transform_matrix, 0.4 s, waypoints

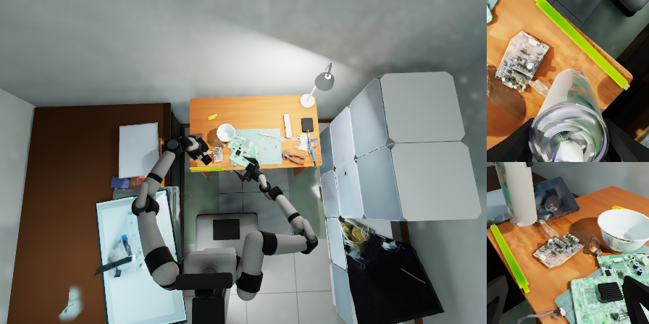R 462 -123 115, 60 77 -24, 79 -61 1, 89. L 520 83 158, -13 -10 -99, -63 78 0, 51. Camera 212 -131 1465, 19 -1 -98, -4 -100 0
right matrix: 0.143 0.791 0.595 0.462 0.199 -0.612 0.766 -0.123 0.970 0.009 -0.245 0.115; gripper: 0.089
left matrix: -0.769 -0.626 -0.129 0.520 -0.618 0.780 -0.104 0.083 0.166 0.000 -0.986 0.158; gripper: 0.051

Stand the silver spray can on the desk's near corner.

right matrix: 0.153 0.787 0.597 0.462 0.188 -0.616 0.765 -0.123 0.970 -0.005 -0.243 0.116
left matrix: -0.772 -0.621 -0.135 0.516 -0.611 0.784 -0.110 0.093 0.174 -0.003 -0.985 0.130; gripper: 0.008
